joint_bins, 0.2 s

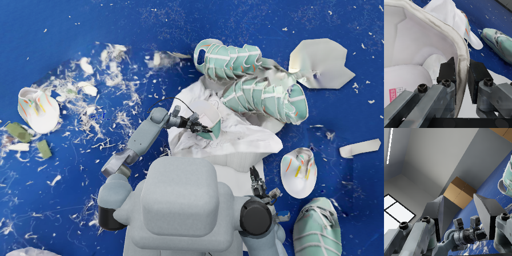R joints -135 71 50 112 85 11 -68, 192 -286 449, 90 35 26, 41 -49 -77, 36. L joints 35 -73 10 -62 -25 22 66, 434 -113 238, -11 -94 -33, -85 -8 51, 12. Camera -10 -21 1517, 33 1 -94, 5 -100 1

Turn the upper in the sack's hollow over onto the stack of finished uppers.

128 128 128 128 128 128 128 90 133 126 122 122 113 135 139 0
